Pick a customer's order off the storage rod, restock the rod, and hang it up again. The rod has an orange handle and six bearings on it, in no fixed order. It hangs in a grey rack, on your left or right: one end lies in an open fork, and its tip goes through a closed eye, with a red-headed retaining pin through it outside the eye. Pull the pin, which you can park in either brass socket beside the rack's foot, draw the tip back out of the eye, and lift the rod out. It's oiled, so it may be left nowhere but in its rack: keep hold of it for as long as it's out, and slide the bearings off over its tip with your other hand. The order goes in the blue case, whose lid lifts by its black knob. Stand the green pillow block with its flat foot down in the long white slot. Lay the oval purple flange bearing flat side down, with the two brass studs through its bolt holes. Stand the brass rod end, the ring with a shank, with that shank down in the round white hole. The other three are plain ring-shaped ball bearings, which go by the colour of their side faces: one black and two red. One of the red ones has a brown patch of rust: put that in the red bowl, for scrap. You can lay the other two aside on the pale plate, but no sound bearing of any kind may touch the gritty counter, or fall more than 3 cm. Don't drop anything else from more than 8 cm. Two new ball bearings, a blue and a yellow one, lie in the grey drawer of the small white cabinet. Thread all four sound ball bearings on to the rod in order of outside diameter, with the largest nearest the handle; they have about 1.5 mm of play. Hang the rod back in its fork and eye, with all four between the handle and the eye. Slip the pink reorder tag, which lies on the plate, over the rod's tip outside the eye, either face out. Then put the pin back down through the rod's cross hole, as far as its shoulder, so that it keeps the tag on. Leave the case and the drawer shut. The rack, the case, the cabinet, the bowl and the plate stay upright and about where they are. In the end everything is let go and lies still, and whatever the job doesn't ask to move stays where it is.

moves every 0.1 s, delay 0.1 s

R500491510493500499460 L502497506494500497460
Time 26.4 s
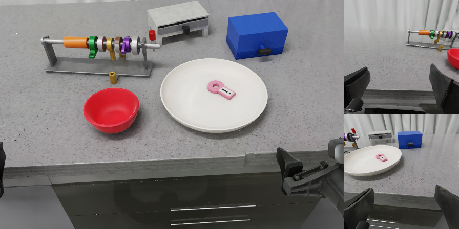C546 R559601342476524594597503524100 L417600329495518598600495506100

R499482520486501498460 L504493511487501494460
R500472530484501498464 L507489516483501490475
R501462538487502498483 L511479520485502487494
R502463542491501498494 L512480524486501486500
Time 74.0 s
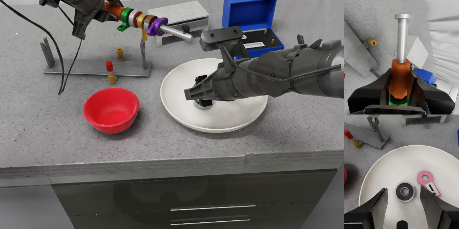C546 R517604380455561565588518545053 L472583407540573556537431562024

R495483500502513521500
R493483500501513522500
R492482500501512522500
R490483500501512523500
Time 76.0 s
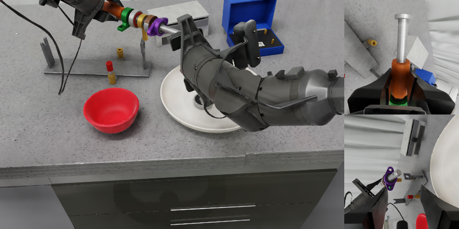C546 R507584383472520594520597486053 L472583407540573556537431562024

R482488510500511517500
R485490506500506511500
R486491506501505509500
R486492506501505508500
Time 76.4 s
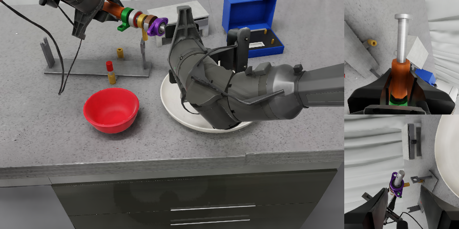C546 R506584385482519597502598481053 L472583407540573556537431562024

R484491507501505509500
R485492508501505509500
R486493508501505508500
R486493508501505508500
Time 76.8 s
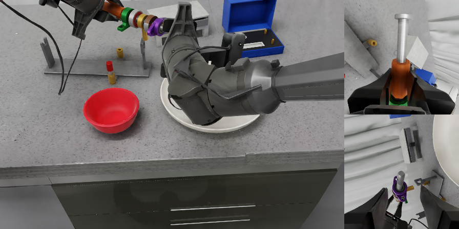C546 R505584388493521598486597479053 L472583407540573556537431562024

R486492506502502505500
R487492503503499502500
R486491501504496499500
R486490500504494498500
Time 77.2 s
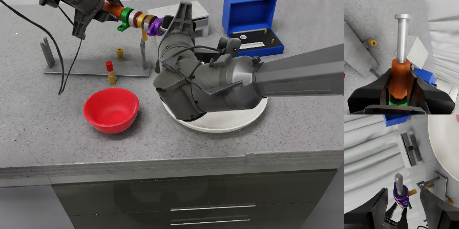C546 R506585389500522598479595478053 L472583407540573556537431562024

R485490500504494498500
R485490500504493498500
R487492500503494498500
R490495500502495498500
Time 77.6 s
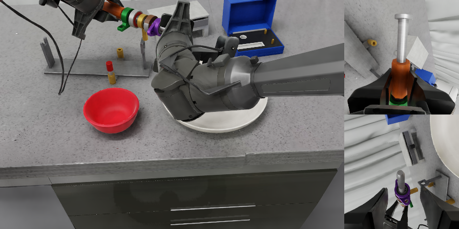C546 R504584389498520598480596480053 L472583407540573556537431562024

R493497499501497499500
R496499499
hold
hold
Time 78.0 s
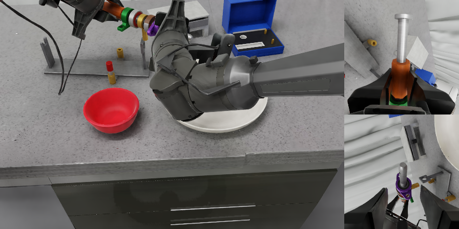C546 R502582389495519598481596481053 L472583407540573556537431562024

hold
hold
R500501508
R499503514
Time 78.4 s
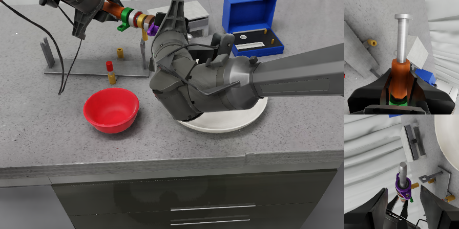C546 R501582389495519598482596481053 L472583407540573556537431562024

R498503516500500499500
R501502513
R503501512
R503500511
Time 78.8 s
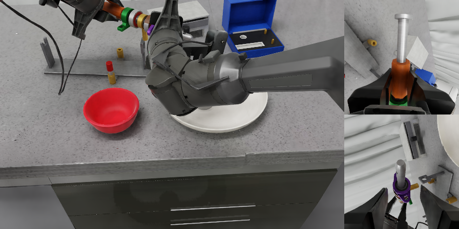C546 R499584393494519598483597480053 L472583407540573556537431562024

R503500511
R503500511501501500500
R504499511
R504499511
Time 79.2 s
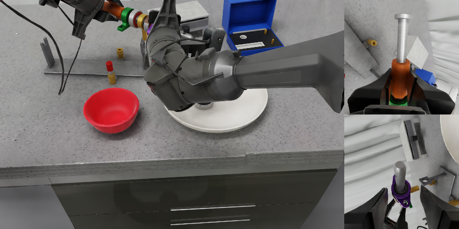C546 R498585396494519598485597480053 L472583407540573556537431562024

R504498508
R504497505
R505496503
R506496502501502502500
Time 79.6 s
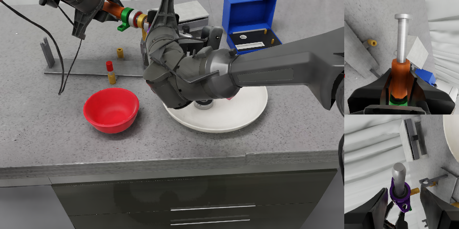C546 R498586398493519598485597480053 L472583407540573556537431562024

R506496502501502502500
R506496502501502502500
R506497502
R504497501500502501487
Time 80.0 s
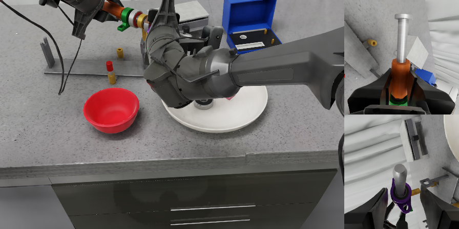C546 R499585398494519598484597481053 L472583407540573556537431562024

R503497500500501501487
R502497500501501500492
R502498500
R502498500
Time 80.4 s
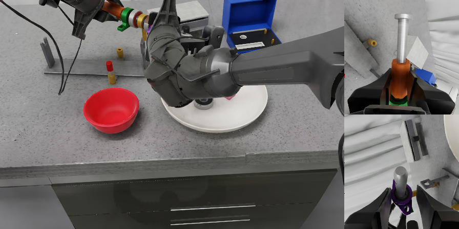C546 R499585398494518598484597481040 L472583407540573556537431562024

hold
hold
R500499499500500501460
R500499499500500501460
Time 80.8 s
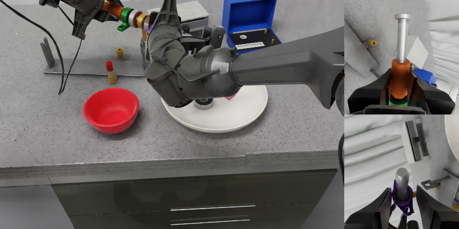C546 R499585398495518598484597482032 L472583407539573556537431562024

R500501499500500500468
R500501499500500500468
R500501500499500500468
hold
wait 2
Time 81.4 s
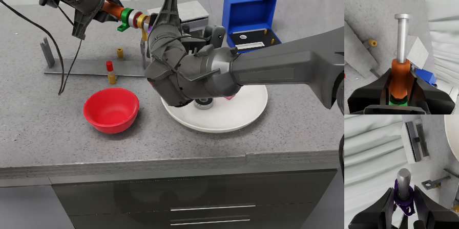C546 R500585398495518598483597481032 L472583407539573556537431563024

hold
R503499497
R507499494
R517501486
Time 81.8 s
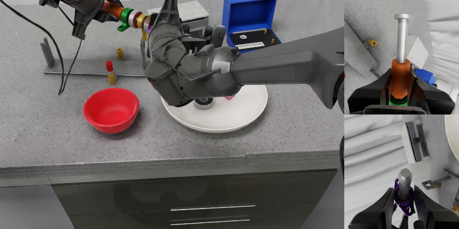C546 R500584398495518598483597481032 L472583407540573556537431563024

R525502481
R529502478
R529502477
R529502477
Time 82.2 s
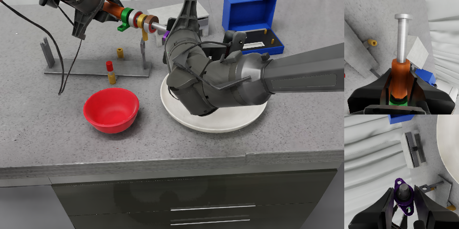C546 R508584392495519598483597480032 L472583407540573556537431563024

R530503478
R530503478
R530504478
R519506486
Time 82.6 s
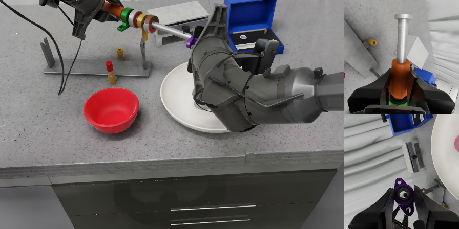C546 R520582383495517598482597482032 L472583407540573556537431563024

R509508495
R516509503502496492490
R528511507504493485490
R532512516504492481490
